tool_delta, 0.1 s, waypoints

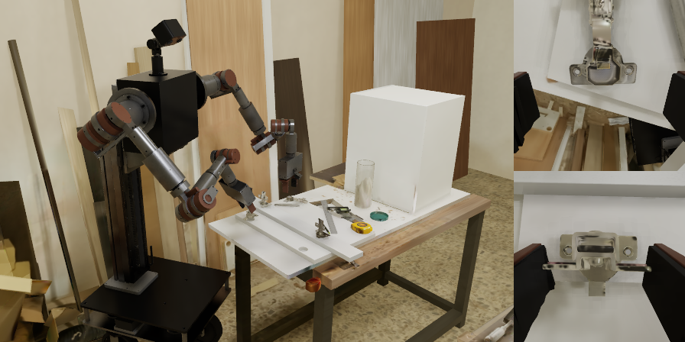R -37 807 1785, 40 86 33, 63 1 -77, 52. L 148 806 2001, 0 100 0, -53 0 -85, 71. Camera 887, 0 34 94, 100 0 0

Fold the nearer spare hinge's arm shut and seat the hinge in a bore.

R498500503500498500497 L500500500500500500501
